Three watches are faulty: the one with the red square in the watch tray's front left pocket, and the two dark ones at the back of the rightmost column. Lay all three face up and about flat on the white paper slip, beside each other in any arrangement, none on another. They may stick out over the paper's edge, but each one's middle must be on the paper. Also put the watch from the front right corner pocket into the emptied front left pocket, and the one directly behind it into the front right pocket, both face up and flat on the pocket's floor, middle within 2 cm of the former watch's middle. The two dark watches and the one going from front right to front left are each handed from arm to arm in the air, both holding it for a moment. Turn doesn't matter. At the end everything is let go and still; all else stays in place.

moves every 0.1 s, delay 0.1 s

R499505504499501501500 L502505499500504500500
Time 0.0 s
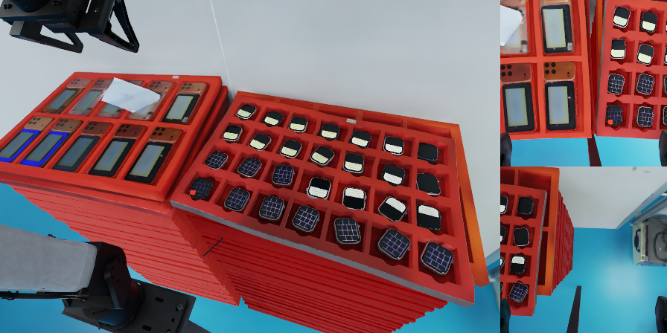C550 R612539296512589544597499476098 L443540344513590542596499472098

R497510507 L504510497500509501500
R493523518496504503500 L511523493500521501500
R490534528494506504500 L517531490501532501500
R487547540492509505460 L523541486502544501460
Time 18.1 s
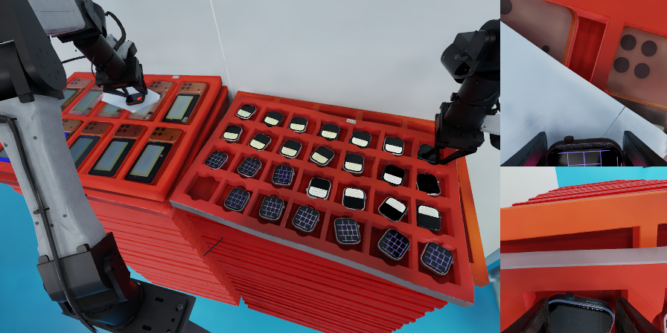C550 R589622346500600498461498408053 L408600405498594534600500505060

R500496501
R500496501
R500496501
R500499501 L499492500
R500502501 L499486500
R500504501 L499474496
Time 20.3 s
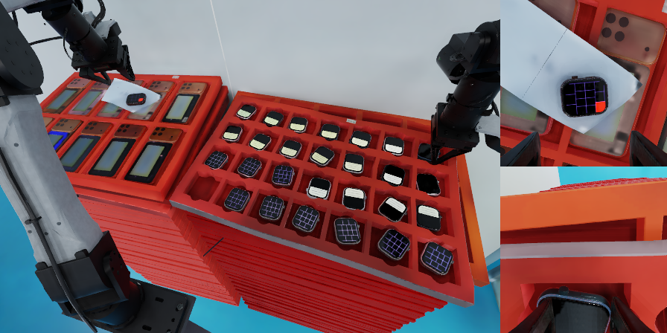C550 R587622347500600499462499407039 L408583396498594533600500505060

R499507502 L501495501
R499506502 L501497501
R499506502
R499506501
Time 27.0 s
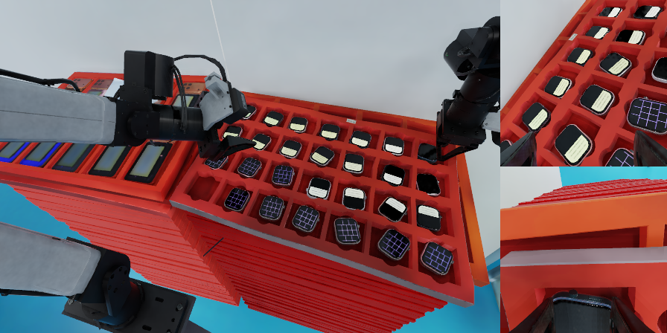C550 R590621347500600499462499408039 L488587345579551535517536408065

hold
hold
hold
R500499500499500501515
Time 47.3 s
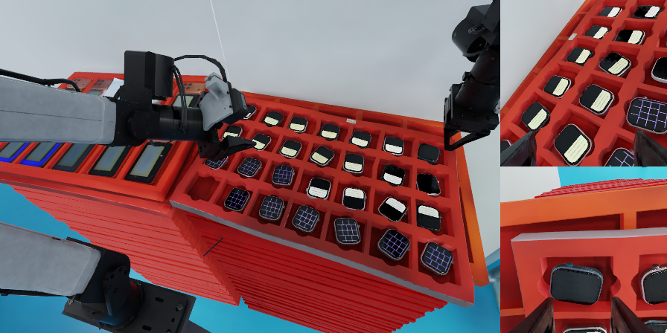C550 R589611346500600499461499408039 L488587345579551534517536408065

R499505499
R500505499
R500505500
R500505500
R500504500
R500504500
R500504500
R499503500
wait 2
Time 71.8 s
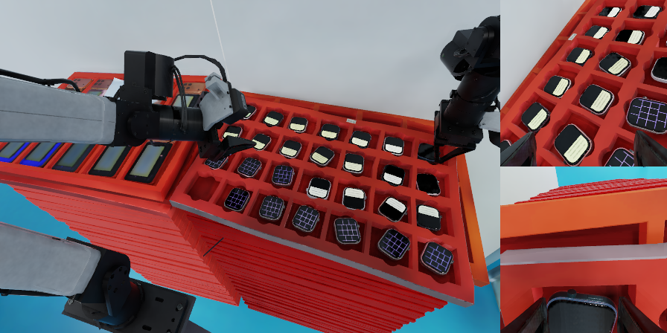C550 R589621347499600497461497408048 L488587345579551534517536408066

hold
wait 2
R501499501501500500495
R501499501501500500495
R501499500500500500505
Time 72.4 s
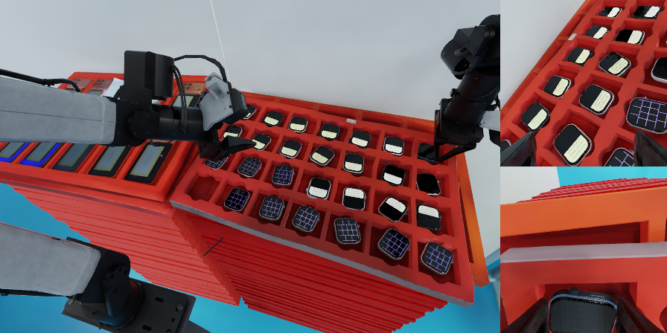C550 R589620348499600500461499408044 L488587345579551534517536408066

R501502497499500500508
R501505495497500500505
R501506494
R500508494
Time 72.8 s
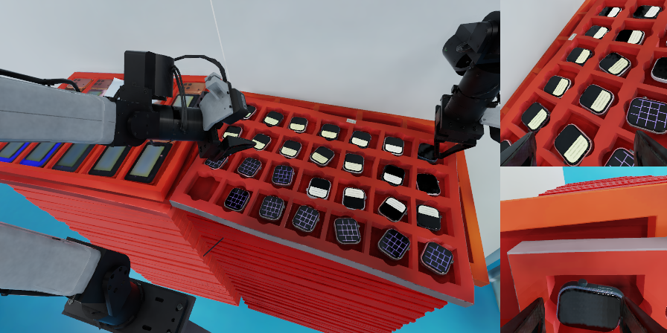C550 R589619349500600501461501408052 L488587345579551534517536408066

R500510495
R500513495
R500515495
R500517495
R500518495
R500517496
R500516496
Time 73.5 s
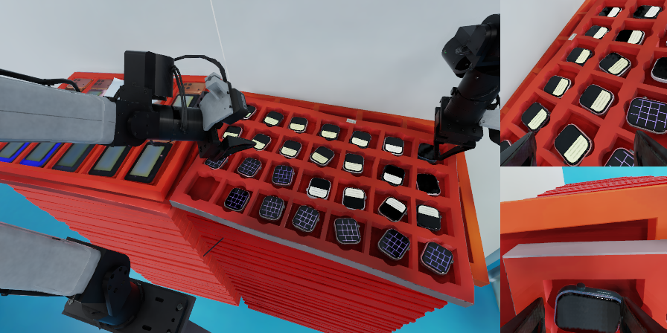C550 R589620349500600501461501408052 L488587345579551534517536408066

R500515496
R500515496
R500515496
R500515496
R500515496
R500515496
R500504497
R500493497
R500490498498500500494
R500487497498500500494
R500489497
R500490498
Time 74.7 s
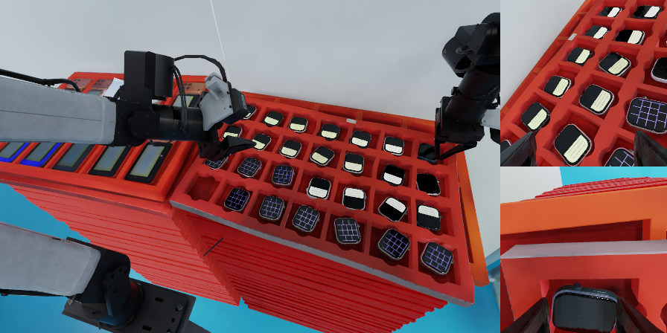C550 R589619348500600499461499408046 L488587345579551534517536408066

R500494500
R500499500
R500503500
R500506500
R500504500
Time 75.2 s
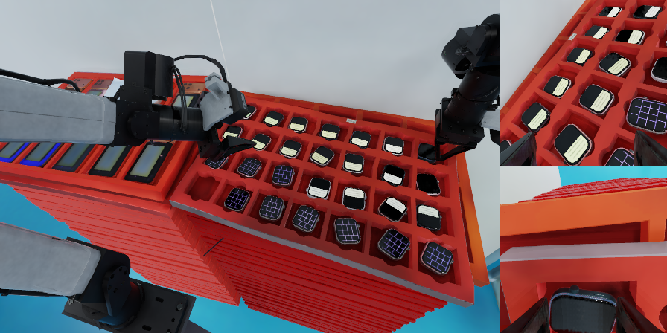C550 R589620348500600499461499408046 L488587345579551534517536408066

R500502500
hold
hold
hold
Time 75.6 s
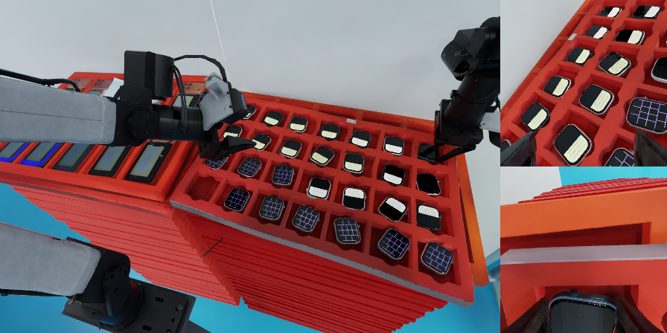C550 R589621348500600499461499408046 L488587345579551534517536408066

hold
R500502499
R500504499499500500500
R500505499
R500505499
R500505499
R500505499
R500505499499500500506
R500505499499500500506
R500505500
R500505500
R500503501
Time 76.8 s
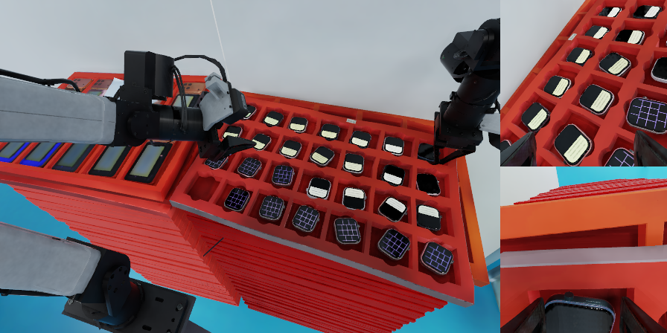C550 R589622347499600498461498408051 L488587345579551534517536408066

hold
R501502501
R501504501
R500507501
R500509501
R500509501
R501508501
R501509501
R500508501
R500508501
R500508501
R501508501
R500509501
R500502501
R501495502
R501495503
R501495504
R501495505
R501495505
R501495505
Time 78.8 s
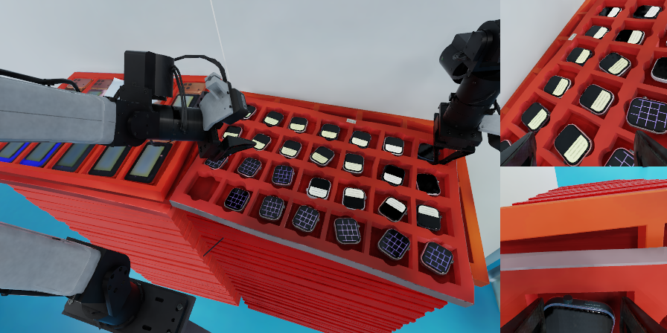C550 R589622347499600497461497408051 L488587345579551534517536408066

R501495505
R500495505
R500495505
R500495505
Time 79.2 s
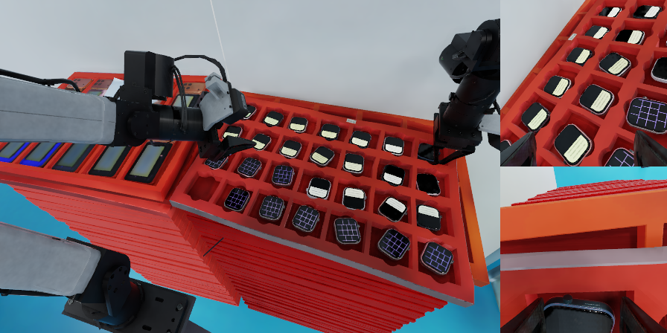C550 R589622347499600496461496408051 L488587345579551534517536408066

R501496505
R501496504
R501496504
R500496503
R500496503
R500496503
R501496503
R500496503
R500496503
R500497503
R501497503
R501497503
R500497503
R500497503
R500497503
R500497503
R500493502501500500494
R500488501501500500494
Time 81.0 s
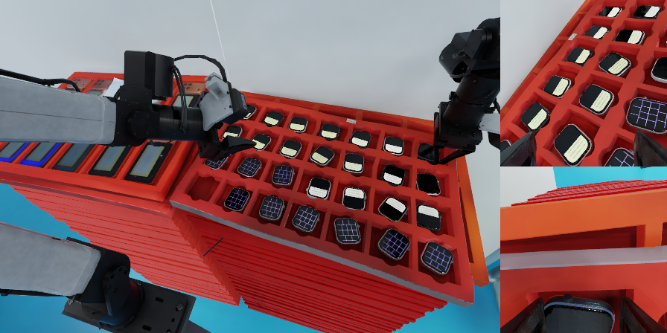C550 R589622347500600497461497408049 L488587345579551534517536408066

R500481499
R500476497
R499472496
R499470494
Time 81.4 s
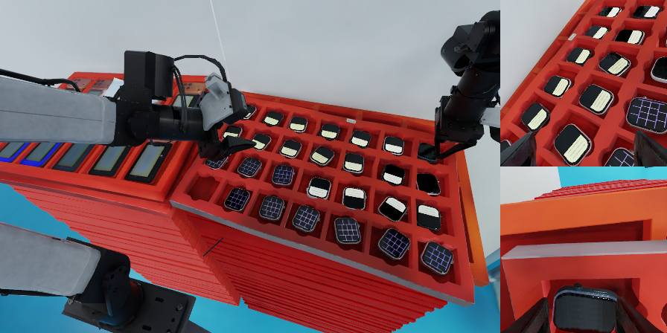C550 R589617351501600502461502408046 L488587345579551534517536408066

R498481484495496501500
R498494476491493501500
R499503471490482501500
R500506470490473500500
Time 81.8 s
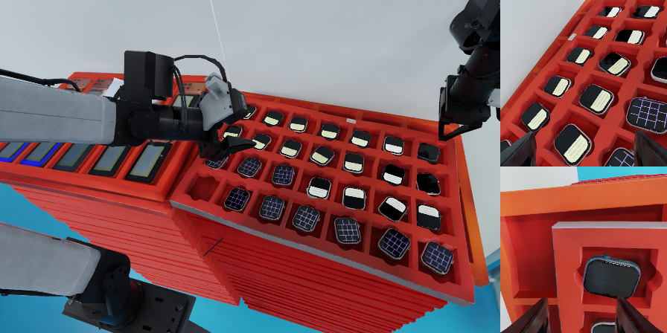C550 R590611354501600507466507406046 L488587345579551534517536408066

R502507469491462500493
R503507470493454499493
R505507470494448499500
R505507471495445499500
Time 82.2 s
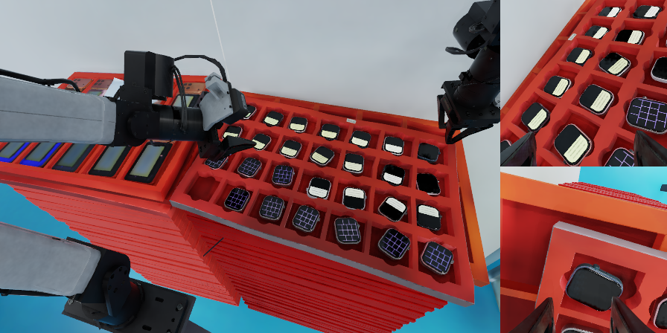C550 R591611350501600507504507400039 L488587345579551534517536408066

R504507474495443499500
R503507474495442499500
R502508475495447500500
R500508475495451500500
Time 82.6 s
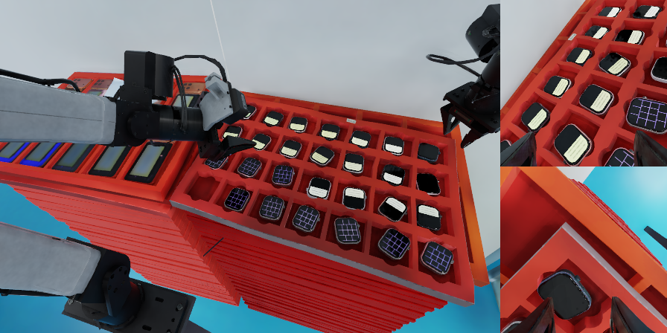C550 R593611347502600508553506415039 L488587345579551534517536408066

R498507477494462501500
R496507478494471502500
R494507479493482503500
R494507478493489504500
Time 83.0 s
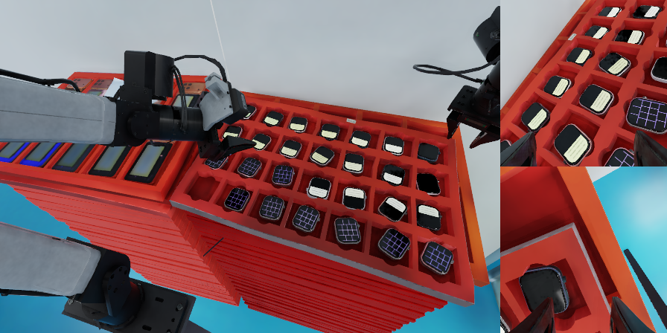C550 R594612347502599510575505434039 L488587345579551534517536408066

R493507478493494505500
R493507478493496505500
R493507478492497505500
R492506478492498505500
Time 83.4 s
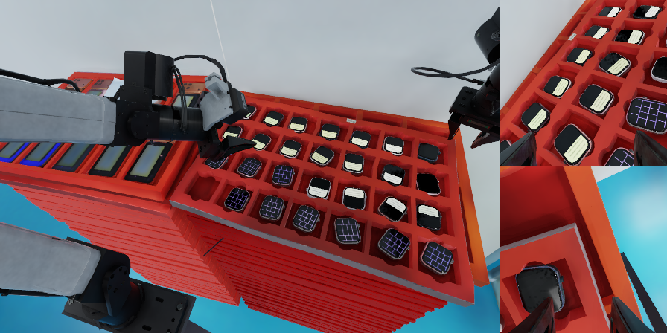C550 R594612346502600510579505438039 L488587345579551534517536408066

R493505481493499504500
R495504486495499503500
R497502491497500502500
R499500496
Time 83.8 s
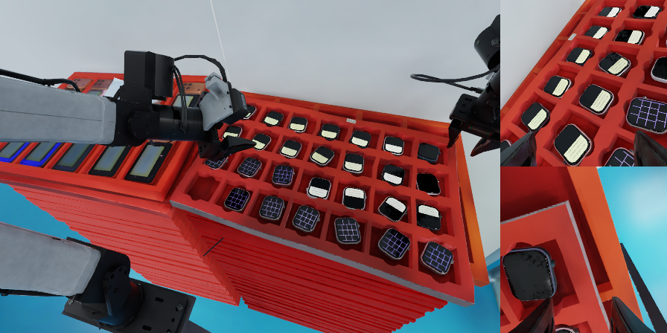C550 R593613342498600505579504439039 L488587345579551534517536408066

hold
hold
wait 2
R499504499
R497509498
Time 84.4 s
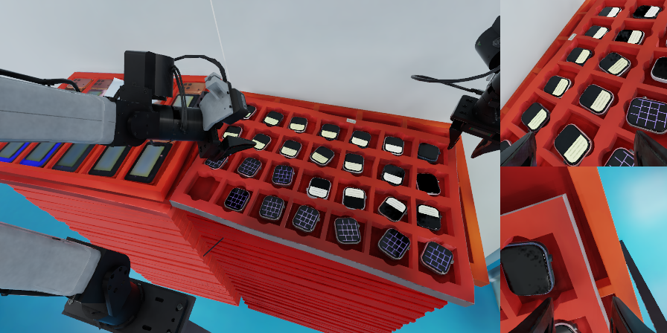C550 R593613341498600504579504439039 L488587345579551534517536408066

R496516495
R495521496
R497521500
R498519505503500499500
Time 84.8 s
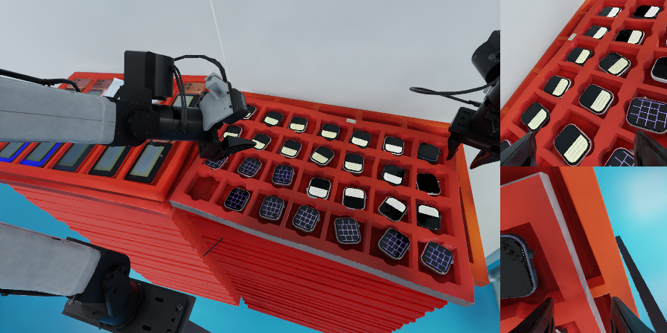C550 R592618337497600501579503439039 L488587345579551534517536408066

R499516508504500499500
R499517507
R498515504
R498513503
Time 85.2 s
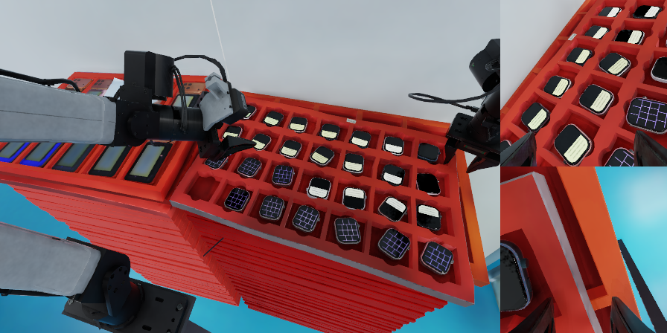C550 R592621338498600504579504439039 L488587345579551534517536408066

R498512502
R498511501
R498511500
R498511500
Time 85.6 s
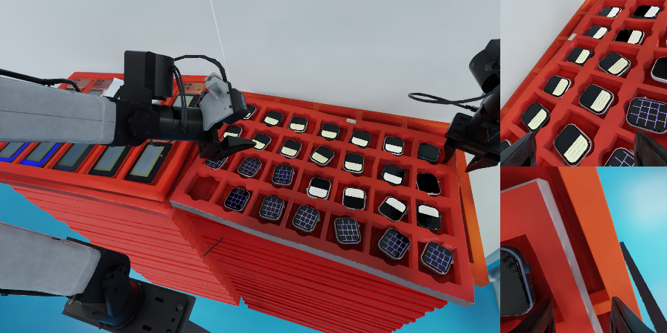C550 R592621339498600506579505439039 L488587345579551534517536408066

R498511500
R498510499
R498510498
R500506498
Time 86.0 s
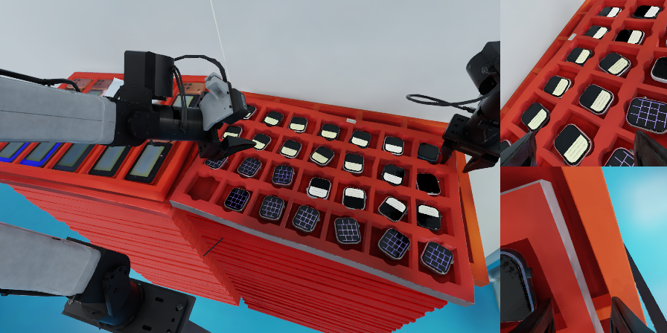C550 R592623339498600505579505439039 L488587345579551534517536408066

R501502499
hold
hold
R502499499499501500527
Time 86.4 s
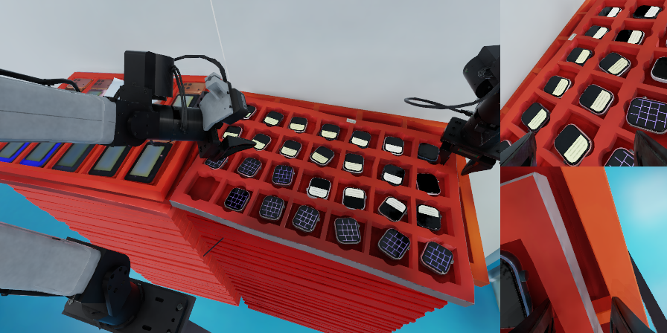C550 R592624339498600504579504439039 L488587345579551534517536408066

R503499499499501500527
R502499499499501500514
R498499503
R498499503
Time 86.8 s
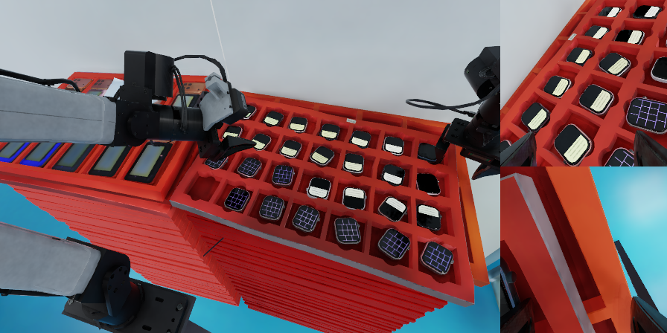C550 R593624338500600503579502438065 L488587345579551534517536408066

R498499503
R498499503
R498499503
R499499503
R499499503
R499499503
R499499503
R499499503
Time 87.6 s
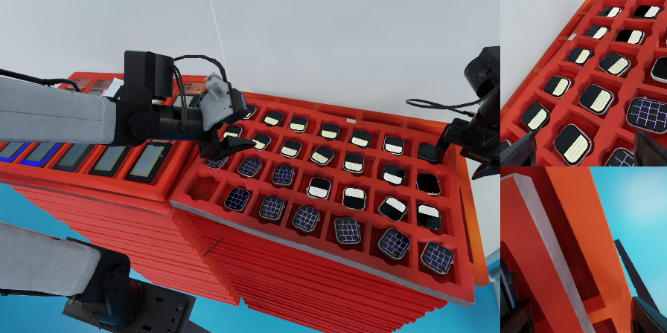C550 R593624338499600502579502438065 L488587345579551534517536408066

R499499503
R499499503
R499499503
R499499502
R499499502
R499499502
R499499502
R499499502
R499499502
R499499502
R499499502
R499499502
R499499502
R499499502
R499499502
R499499502
R499499502
R499499502
R499499502
R498499499
R497498497
R496498495
R496497492
R496497492
R495497492
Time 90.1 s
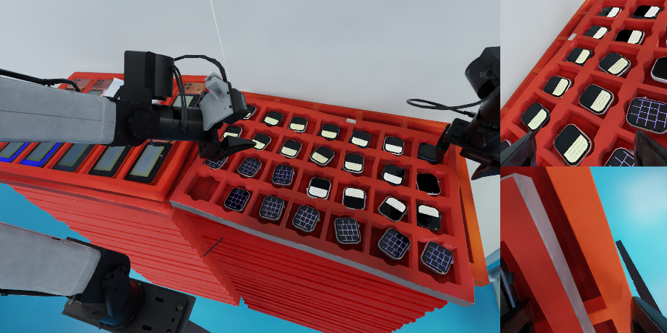C550 R593624338499600504578503438065 L488587345579551534517536408066

R496497492
R496497492
R496497492
R496497492
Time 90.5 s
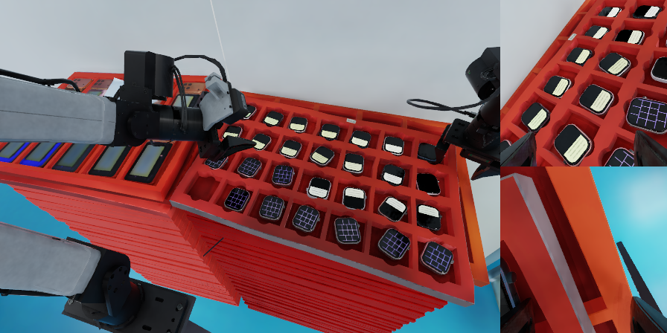C550 R593624338499600505578504438065 L488587345579551534517536408066

R496497492
R496497492
R496497493
R497497494498499500490
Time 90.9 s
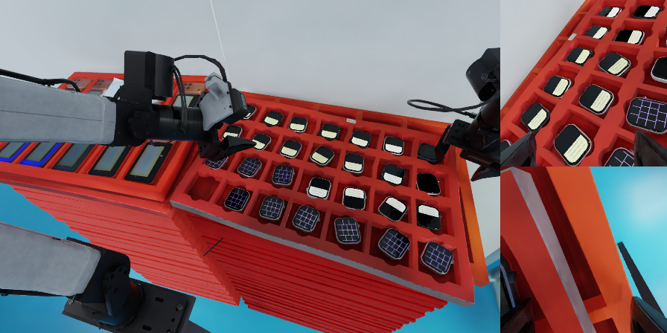C550 R592624337499600505578504438065 L488587345579551534517536408066

R499498496499499500490
R500498497499499499494
R502499495
R503500496
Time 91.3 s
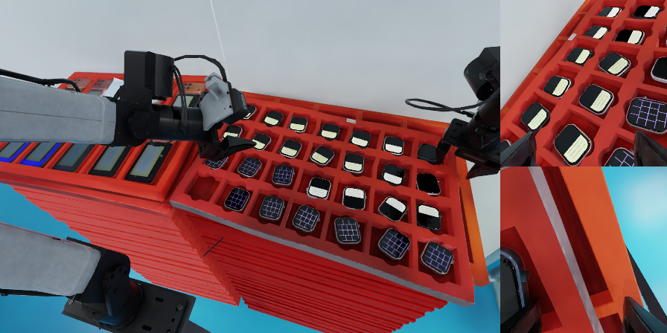C550 R591624338498600506578505438055 L488587345579551534517536408066

R503500496
R503500496498500499493
R503500496498500499493
R503501495
R505501495
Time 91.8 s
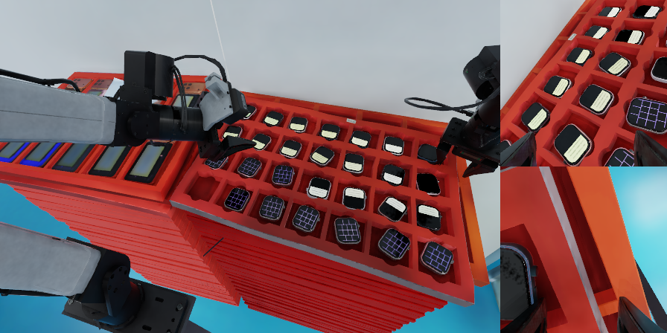C550 R590623338498600506579506439049 L488587345579551534517536408066

R505502495
R505502495
R506495499
R507489502
R506481503
R505478505
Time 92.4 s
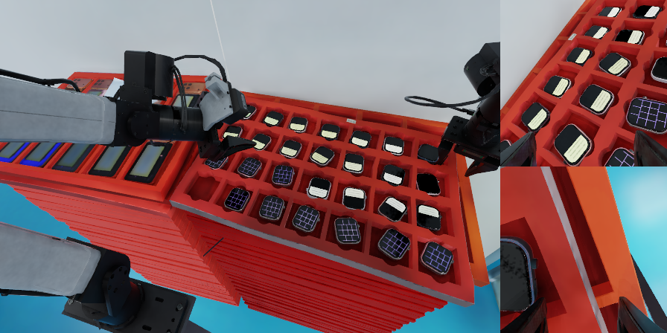C550 R590621337498600503579504439048 L488587345579551534517536408066

R504477507
R505475511505501499500
R505480516507505499500
R505486519507508499500
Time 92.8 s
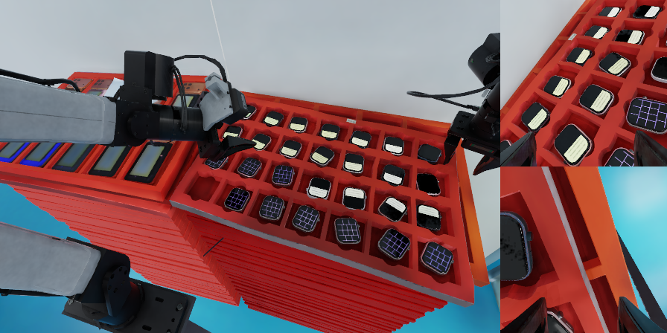C550 R590615334497600498579501439048 L488587345579551534517536408066

R503492521506518498500
R502495522506528498500
R501498524505540498490
R500501524504549498490
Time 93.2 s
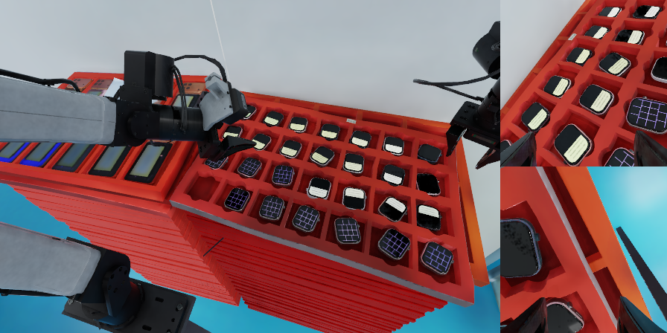C550 R590612336497600499566501425044 L488587345579551534517536408066

R499504525502554498495
R499510523500557498500
R499515520499559498500
R499515518498559498500
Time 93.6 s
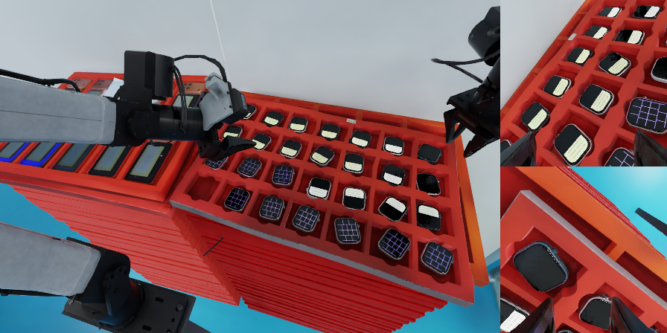C550 R589609340497600499523500403039 L488587345579551534517536408066

R500513517499555497500
R501512518500550497500
R502513515500539497500
R503514513500530497500
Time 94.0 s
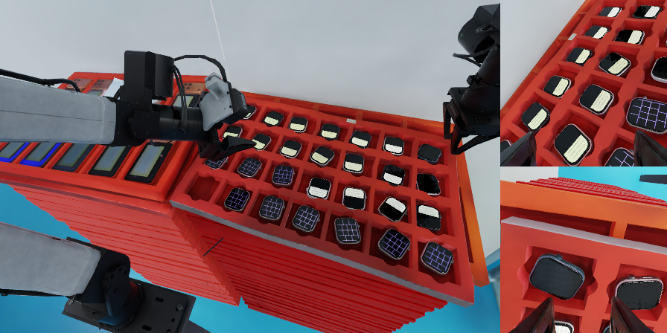C550 R588609343497600498477497403039 L488587345579551534517536408066

R503515512500520497500
R504515511501513497500
R504515511501508497500
R504515511502505497500
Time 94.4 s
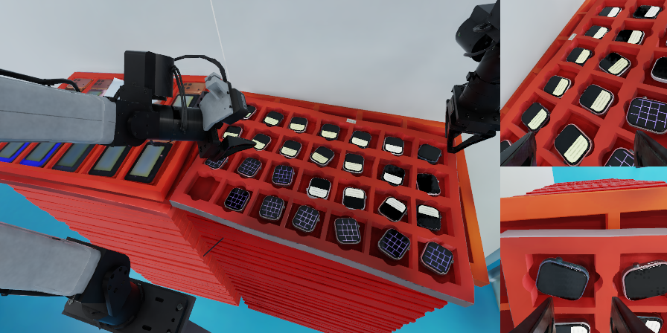C550 R588609343497600496465496406039 L488587345579551534517536408066

R504515511502504497500
R504515512502503497500
R504513512502502497500
R503508510503501498500
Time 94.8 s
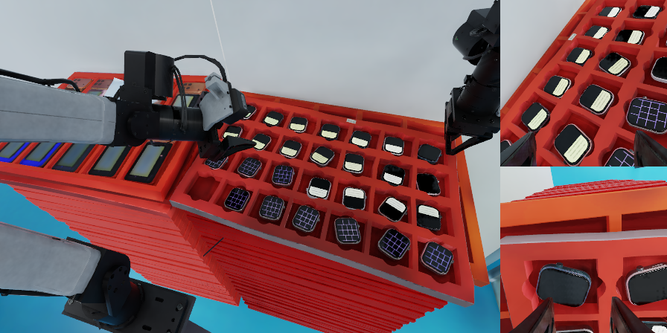C550 R588611343498600496462495408039 L488587345579551534517536408066

R502502507503501499500
R501498504
R500498501
R500498499
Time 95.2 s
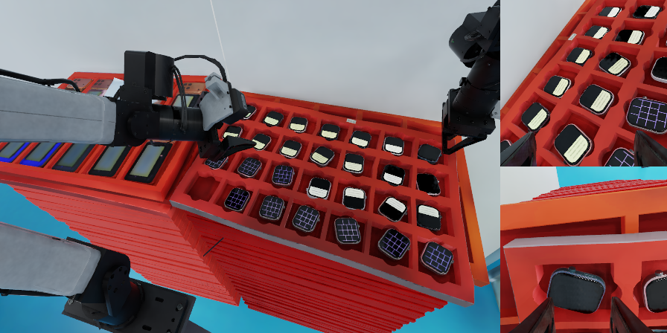C550 R589613346500600498461498408039 L488587345579551534517536408066

R500498499
R500498499
R500498499
R500498499
R500498499
R500498499
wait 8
R500504501
R500509502
R501516504
R501523504
R501527504499500500506
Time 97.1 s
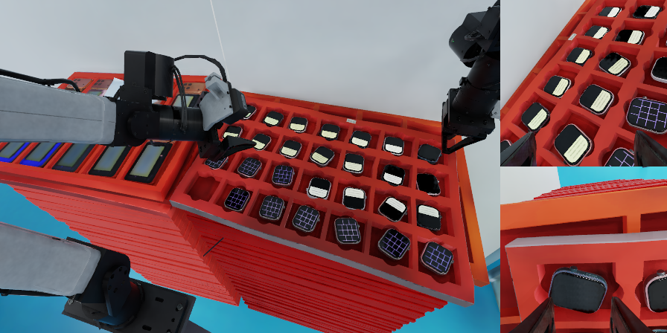C550 R589613347500600500461500408039 L488587345579551534517536408066

R501532502498500500506
R501530500
R501525498
R501520497
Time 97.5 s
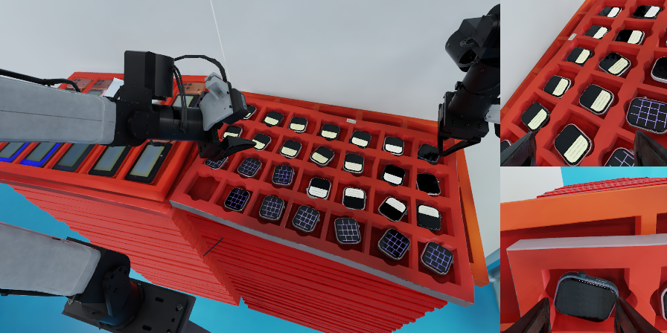C550 R589617348500600500461500408044 L488587345579551534517536408066

R501518497
R501518496
R501518496
R500516496
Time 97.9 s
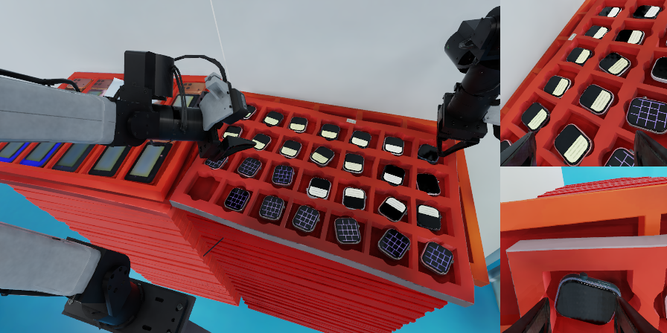C550 R589618348500600500461500408044 L488587345579551534517536408066

R500512497
R500505499
hold
hold
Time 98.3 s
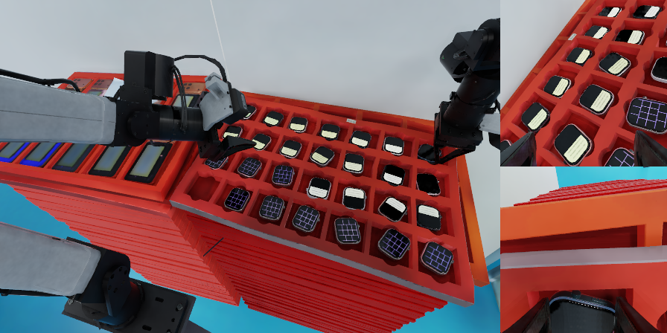C550 R589621347500600498461498408044 L488587345579551534517536408066

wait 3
R500499500500499500506
R500499500500499500506
hold
hold
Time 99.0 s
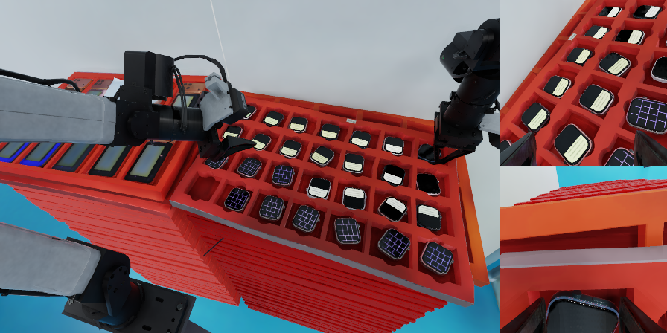C550 R589621347500600498461498408050 L488587345579551534517536408066

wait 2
R500501500
R499503500
R499506500
R499508500
R499509500
R498509499
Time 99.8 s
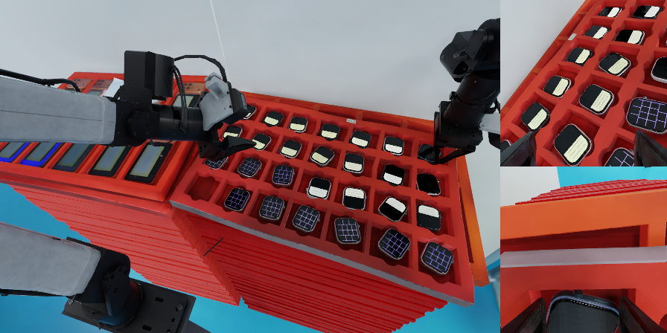C550 R589622347500600498462498408050 L488587345579551534517536408066

R499509499
R499508499
R499508500
R499507500
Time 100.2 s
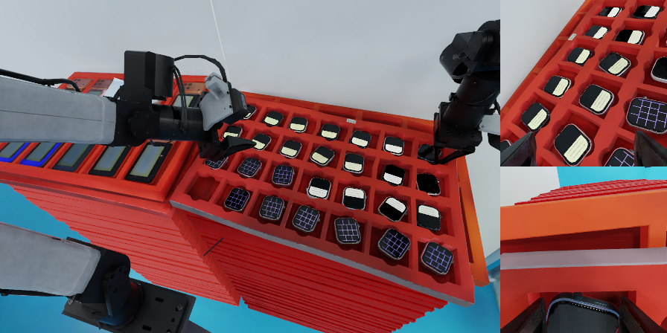C550 R589622347500600498462498408050 L488587345579551534517536408066

R499507500
R499507500
R499505500
R499503501
R499502501
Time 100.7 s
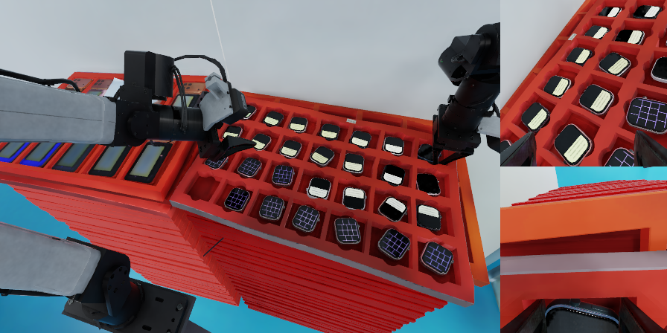C550 R589623347500600497462498408050 L488587345579551534517536408066

R499502500
R499502500
R498499500
R496497500
R495497500
R494497501
R493499502
R493500503
R493501503
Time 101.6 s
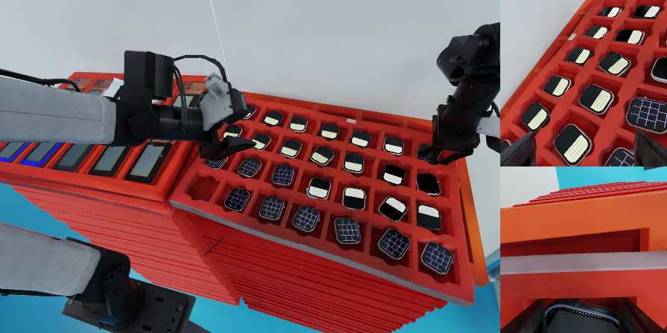C550 R589623347501600497461498408050 L488587345579551534517536408066

R493503503
R493502503
R493502503
R493502502
R493502502
R493502502
R493502502
R493502502
R494502502
R495501502
